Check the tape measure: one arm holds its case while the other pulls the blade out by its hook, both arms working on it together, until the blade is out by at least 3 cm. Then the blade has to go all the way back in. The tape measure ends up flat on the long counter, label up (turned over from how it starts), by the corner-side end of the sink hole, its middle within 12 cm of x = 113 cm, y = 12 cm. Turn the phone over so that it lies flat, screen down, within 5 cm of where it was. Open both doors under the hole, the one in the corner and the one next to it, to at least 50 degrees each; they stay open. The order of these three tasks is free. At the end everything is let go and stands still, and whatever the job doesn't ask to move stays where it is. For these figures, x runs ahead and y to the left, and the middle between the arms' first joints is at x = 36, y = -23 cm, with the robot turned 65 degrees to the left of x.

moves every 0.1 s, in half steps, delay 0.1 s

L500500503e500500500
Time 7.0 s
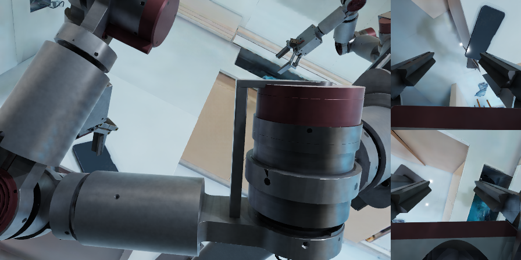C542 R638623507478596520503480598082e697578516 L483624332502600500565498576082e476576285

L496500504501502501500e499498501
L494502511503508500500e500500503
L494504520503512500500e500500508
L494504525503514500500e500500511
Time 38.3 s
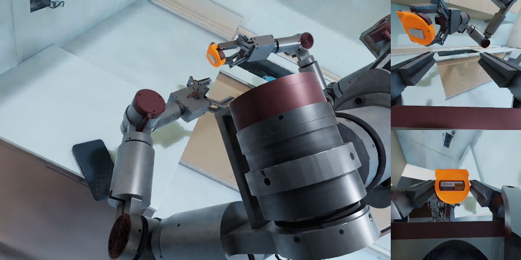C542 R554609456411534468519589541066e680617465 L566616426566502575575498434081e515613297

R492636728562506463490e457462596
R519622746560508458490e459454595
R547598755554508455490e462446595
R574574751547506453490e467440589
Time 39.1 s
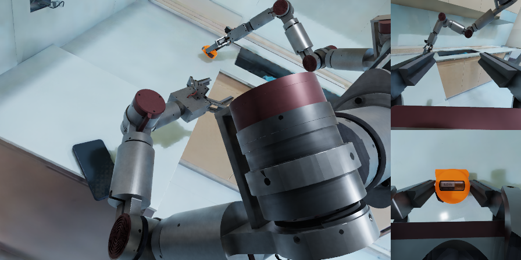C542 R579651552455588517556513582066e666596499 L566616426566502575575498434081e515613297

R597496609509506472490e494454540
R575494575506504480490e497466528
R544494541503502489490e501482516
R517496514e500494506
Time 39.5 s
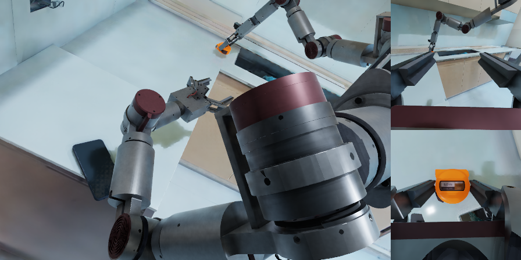C542 R594651567470593522559500581066e665589506 L566616426566502575575498434081e515613297

R503498503
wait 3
R501506501
R501510501
R500512500
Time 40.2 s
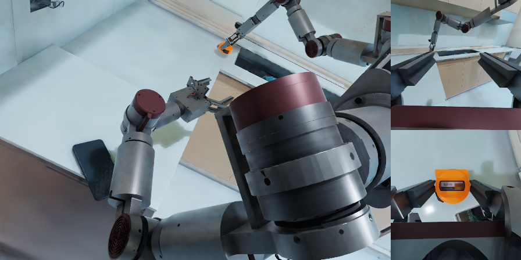C542 R596651568471593522559499580066e665588507 L566616426566502575575498434081e515613297

R500512500
R501510499
R501508499
R500508500500502500490
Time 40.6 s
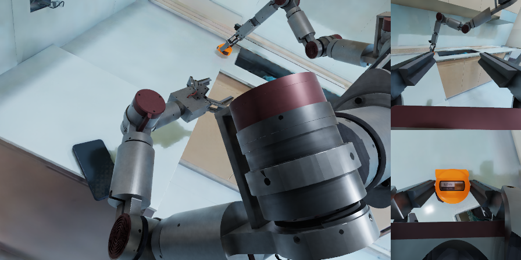C542 R596653568471593522560499580066e665589506 L566616426566502575575498434081e515613297

R500508500
R500508500
R501506499
R500504500
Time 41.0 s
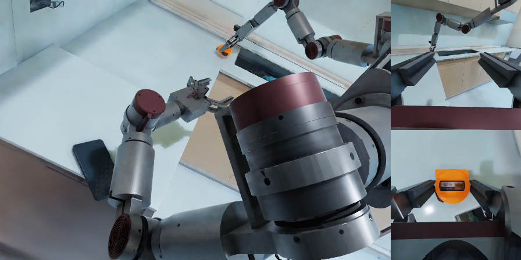C542 R596655568471593522560499580066e666590506 L566616426566502575575498434081e515613297

R500506500
R499506499
R500504500
R500504500
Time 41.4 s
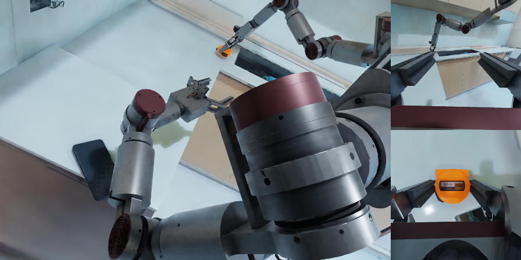C542 R596655568471593523560499580066e666590506 L566616426566502575575498434081e515613297

R500504500
R500506500
R500504500
R500504500
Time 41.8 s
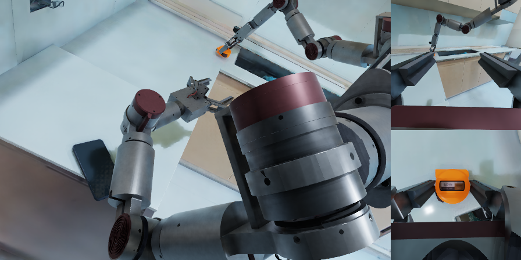C542 R596656569471593523560499580066e666590506 L566616426566502575575498434081e515613297

R500504500
R500506500
R500504500
hold
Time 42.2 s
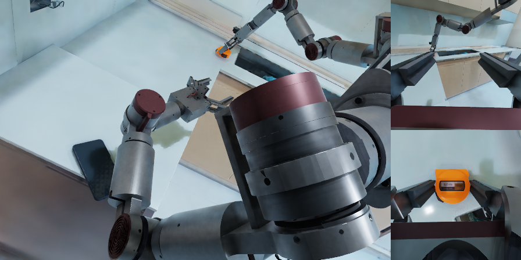C542 R597657569471593523560499580066e666590505 L566616426566502575575498434081e515613297

hold
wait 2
R501502499501500501518
R500500500501500501518
R501502499500500500516
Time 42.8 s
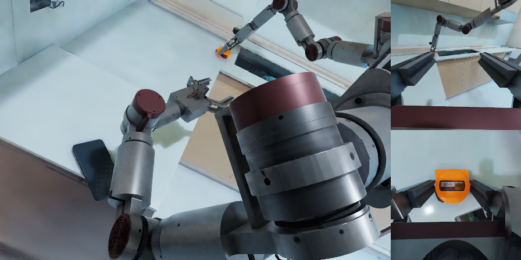C542 R597657568471593523560499580072e666591505 L566616426566502575575498434081e515613297

R500500500499500501505
hold
hold
hold
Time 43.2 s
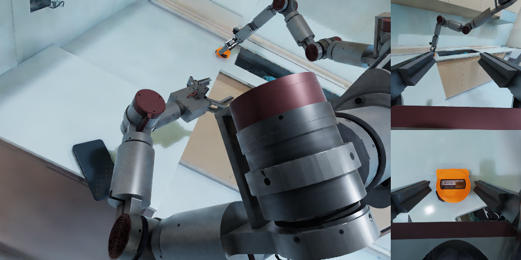C542 R597658568471593522560500580082e667591505 L566616426566502575575498434081e515613297

R504486496
R509472492
R516456490
R520444489
R516440487517500494490
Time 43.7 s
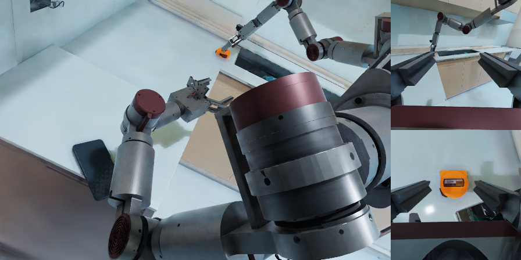C542 R599649566470593522560500580082e668591505 L566616426566502575575498434081e515613297

R510438487531500489490
R510444482535498487481
R509442483537500489487
R507468490521500493492
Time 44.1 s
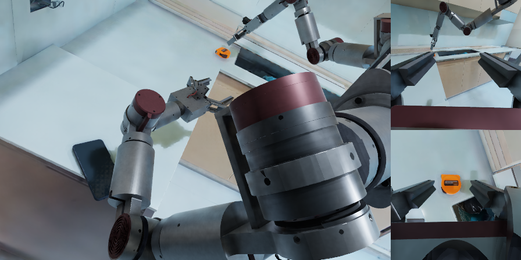C542 R600637564476588542560480577066e670593504 L566616426566502575575498434081e515613297

R501492496
hold
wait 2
R504506496500500497500e500502497
R514520486504498490500e500512489
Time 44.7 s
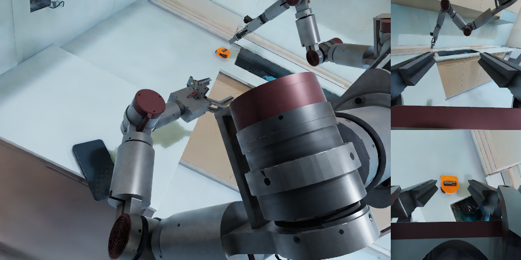C542 R601635563478585547559473576062e670595502 L566616426566502575575498434081e515613297

R524536473510498482500e500524477
R534548455517496475500e500536463
R540550441520496472500e502544451
R543546427523496472500e504550442
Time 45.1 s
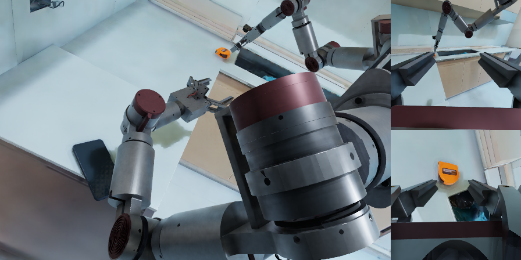C542 R608643555491582556552456573062e670601496 L566616426566502575575498434081e515613297

R540536415526494475500e507550434
R537524407524492479500e513550428
R533512400523492486500e516546425
R530502397521494493500e519542425
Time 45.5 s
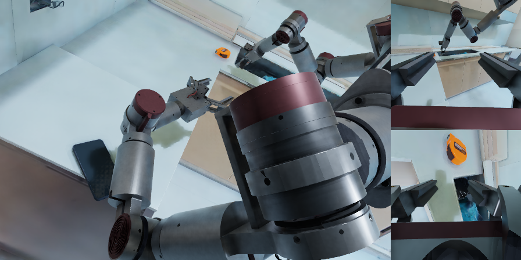C542 R615647540500572569542437566062e672609485 L566616426566502575575498434081e515613297

R527494400518494499500e520536427
R524488408514496503500e519528434
R521488419510498504500e517522443
R516490439506498506500e513514456
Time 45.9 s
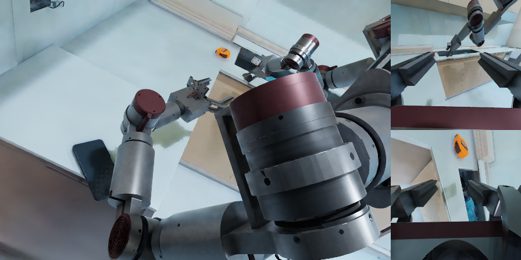C542 R621645522498563578540429558062e676616472 L566616426566502575575498434081e515613297

R510496462e509508475
R504500484e503504489
hold
hold
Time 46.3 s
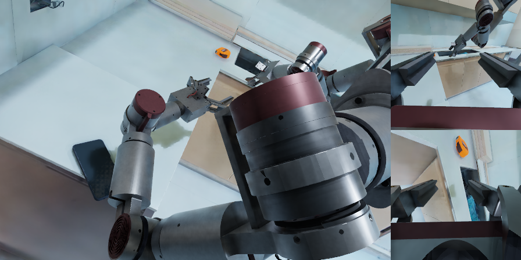C542 R622644515496561579541429557062e677618466 L566616426566502575575498434081e515613297

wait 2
R503504500501502499500e500500497
R514518500503504494500e504502493
R527536501506508489500e510504487
R541548502510510482500e513506482
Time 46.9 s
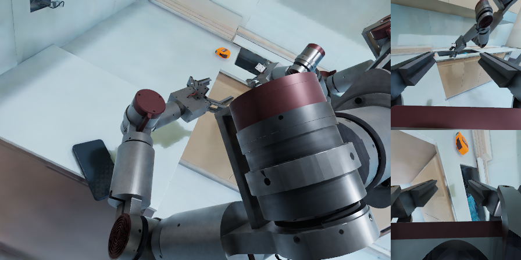C542 R626647515502560580540426554062e679618465 L566616426566502575575498434081e515613297

R551554500514510477500e516508476
R558556502520508475500e518508473
R564550502526506472500e520508469
R564542502531500472500e523506466
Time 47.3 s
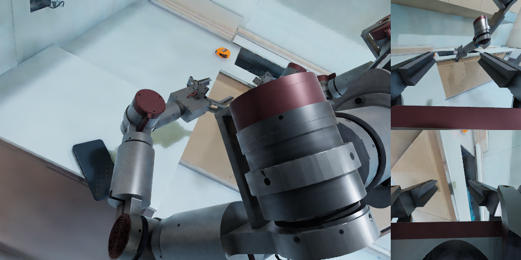C542 R636657516515548586531415542062e681620460 L566616426566502575575498434081e515613297

R558532502533494473500e524506468
R551520500533490473500e524504468
R540510500534486475500e520504469
R527504496533482479500e518502470
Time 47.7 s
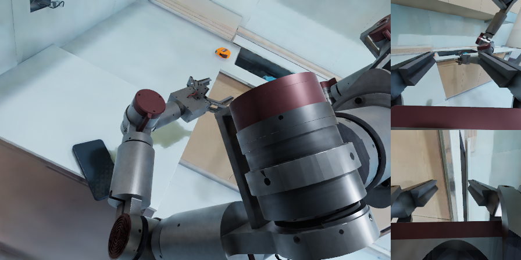C542 R647662517518523596513403520061e686621454 L566616426566502575575498434081e515613297

R517500494528480483500e517502475
R509498494521480487500e517500480
R503496494516484490500e513500484
R501498496510492493500e504500490
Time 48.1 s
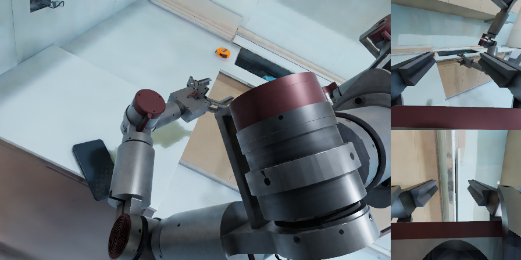C542 R650662516506503600501400503061e689621450 L566616426566502575575498434081e515613297

Re500500494
hold
hold
hold
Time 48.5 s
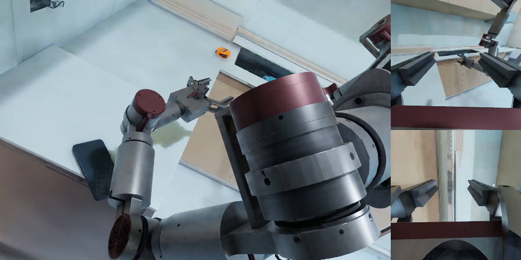C542 R650662516504500600499400500061e690621448 L566616426566502575575498434081e515613297

hold
R501502507
R500502514
R500502517
R501500518
R501500518
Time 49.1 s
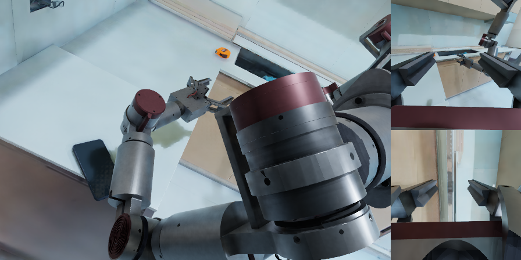C542 R650662518503499600499400499061e690621450 L566616426566502575575498434081e515613297

R500500520
R501500521
R503500520e510498504
R501498518e510498504
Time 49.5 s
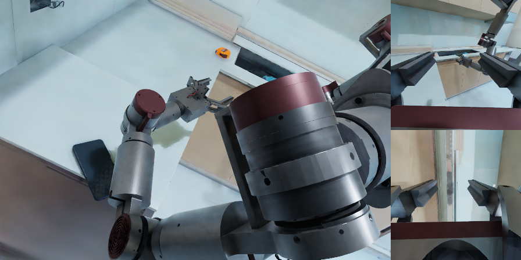C542 R650662522503499600499400499061e691621452 L566616426566502575575498434081e515613297

R501500518
R501498518
R501498518
R501498518
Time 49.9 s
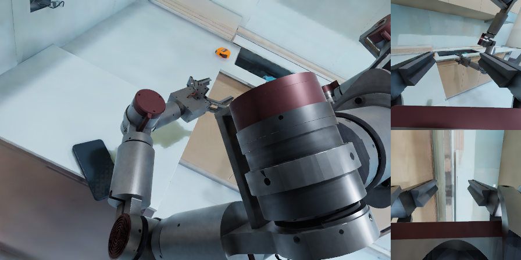C542 R651662526503499600499400499061e692621453 L566616426566502575575498434081e515613297

R501498518
R501498513
R500498511
R501498513
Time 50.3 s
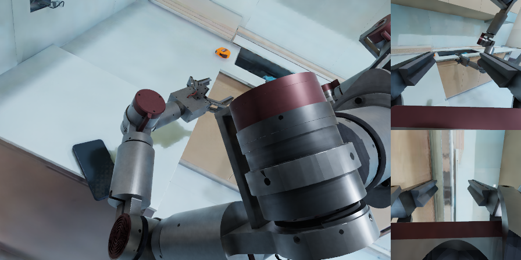C542 R651662529503499600499400499061e693620455 L566616426566502575575498434081e515613297

R501500513
R500500511
R500500511
R501500510
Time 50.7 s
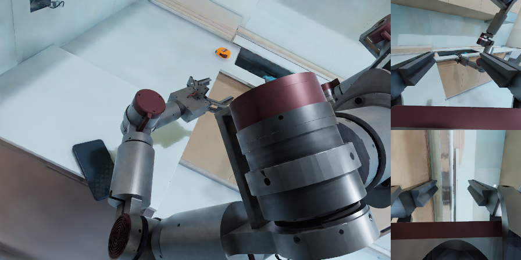C542 R651662531503499600499400499061e693620457 L566616426566502575575498434081e515613297

R501500510
R500500508
R500500508
R501500507
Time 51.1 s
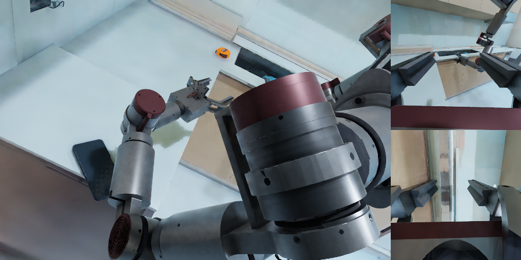C542 R651662533503499600499400499061e693620457 L566616426566502575575498434081e515613297

R501500507
R500500506
R500500506
R501500504
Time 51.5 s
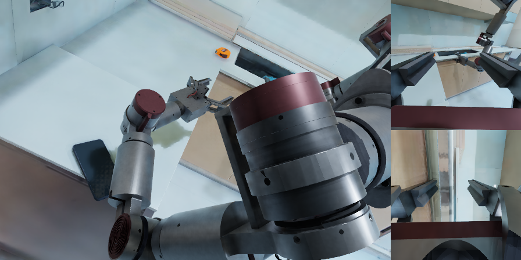C542 R651662534503499600499400499061e693620458 L566616426566502575575498434081e515613297

R501500504
R499500504
R500500506
R500500506
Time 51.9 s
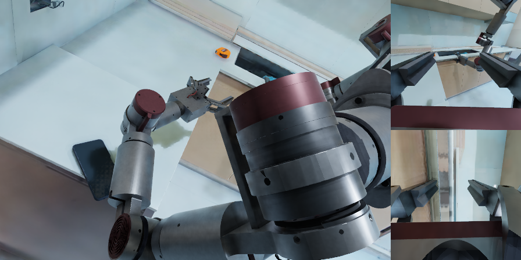C542 R651662535503499600498400499061e693620459 L566616426566502575575498434081e515613297

R501500504
R500502503
R500504500
R500504500
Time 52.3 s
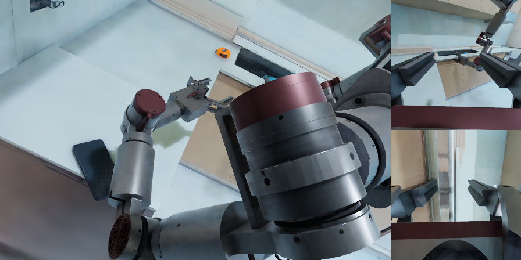C542 R651662535503499600499400499061e693620459 L566616426566502575575498434081e515613297

R500506500
hold
hold
hold
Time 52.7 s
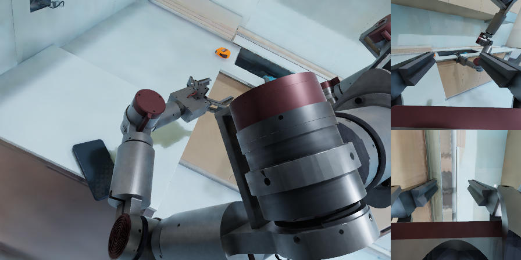C542 R651663535504499600499400499061e692620459 L566616426566502575575498434081e515613297

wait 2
R500502500
R499502499
R499502496
R497502492
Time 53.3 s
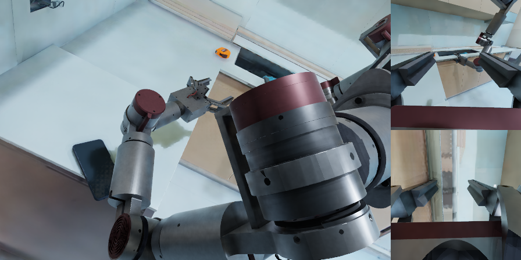C542 R651663535504499600498400499061e692620458 L566616426566502575575498434081e515613297

R496502487
R494502483
R493502482
R490502476
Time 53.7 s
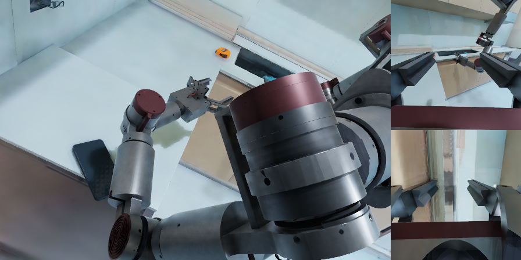C542 R650663533504499600498400499060e691620457 L566616426566502575575498434081e515613297

R489504472
R493504482
R492504483
R489502477
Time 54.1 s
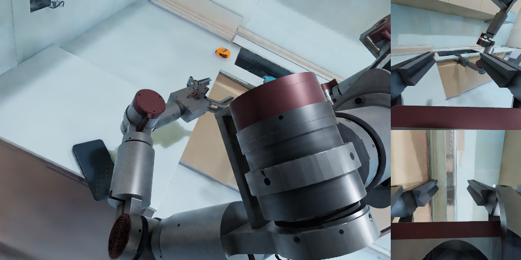C542 R649663529504498600498400498059e689621454 L566616426566502575575498434081e515613297

R490502482
R490504482
R489504477
R490502482
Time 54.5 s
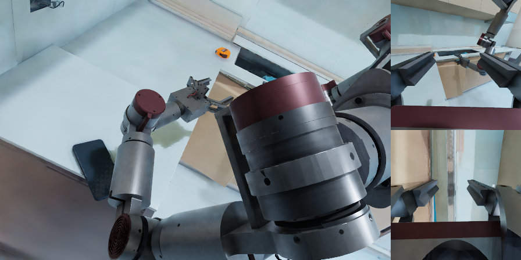C542 R647663525504498600498400498059e687621451 L566616426566502575575498434081e515613297

R490502482499498501500
R487502479
R490502484
R490502484499496501500
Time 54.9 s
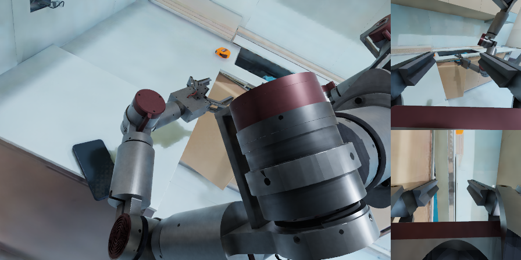C542 R645663521503499600499400499059e685621449 L566616426566502575575498434081e515613297

R489502483
R489502483
R489502483500496500500
R490502484
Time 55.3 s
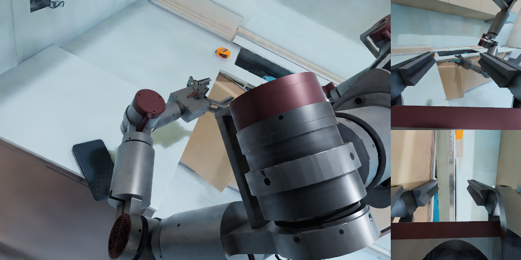C542 R642663518501499600499400499059e684621447 L566616426566502575575498434081e515613297

R492502486
R492502489
R492502489499498501500
R493502490
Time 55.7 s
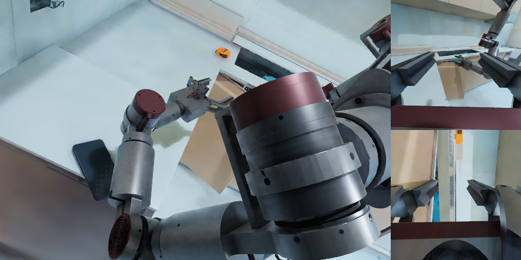C542 R641663515500499600499400499059e683621445 L566616426566502575575498434081e515613297

R494502491500498500500
R494502491
R493502493
R494502494500498500500
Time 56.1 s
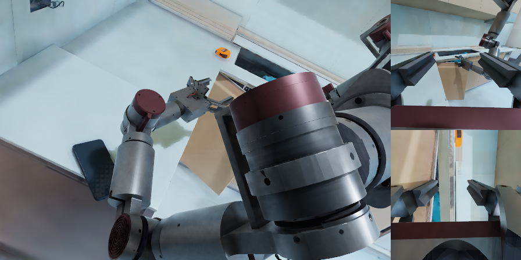C542 R639663514499498600499400498059e682621444 L566616426566502575575498434081e515613297

R494502494e507500490
R496502496
R497502494
R497500494
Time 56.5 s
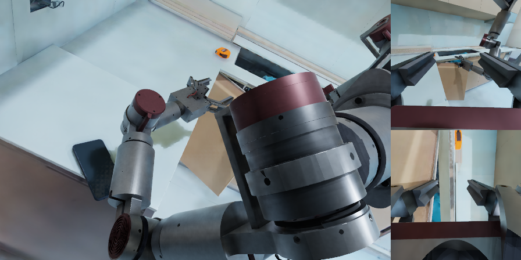C542 R638663513497498600499400498059e682621443 L566616426566502575575498434081e515613297

R497502494499498499500
R499502496
R499502496
R499502496
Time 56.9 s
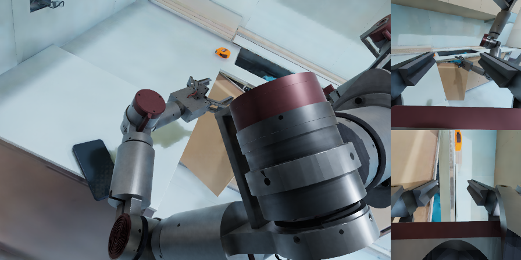C542 R638663512497499600499400499059e682621442 L566616426566502575575498434081e515613297

R499502496
R497502497
R499502496
R499502496499498501500
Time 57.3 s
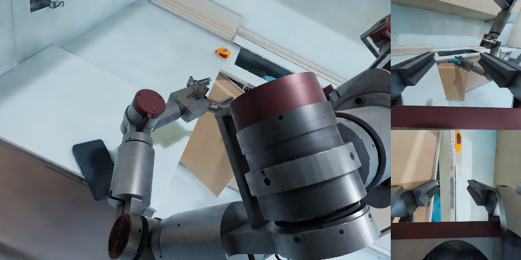C542 R637663511497499600499400499059e681621442 L566616426566502575575498434081e515613297

R497502494
R500502497
hold
hold
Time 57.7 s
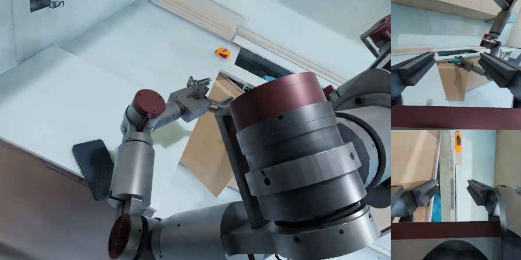C542 R636663511496499600500400499059e682621442 L566616426566502575575498434081e515613297

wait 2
R501504501484500499484
R501506501469500497484
R510506507462502498474
R511506509462504498483
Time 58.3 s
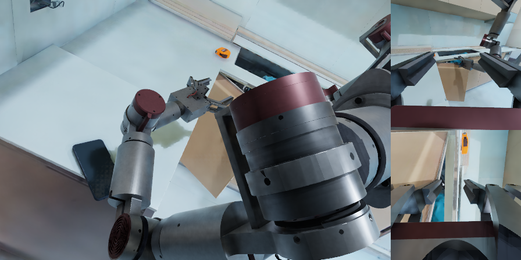C542 R636664510496515599498401514042e689621445 L566616426566502575575498434081e515613297

R513508510462506501481
R514510511463508503490
R516508513465508501486
R514508511465508501491
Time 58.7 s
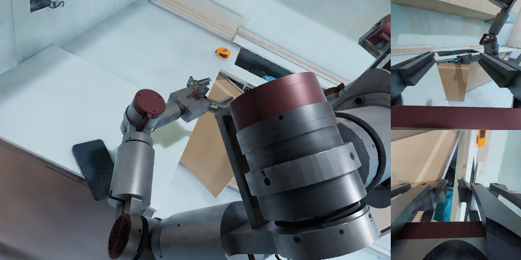C542 R638667512500544590499410544017e697620452 L566616426566502575575498434081e515613297

R514508511463510503490
R514508511463510503494
R516510513469516503492
R517512514472524503500
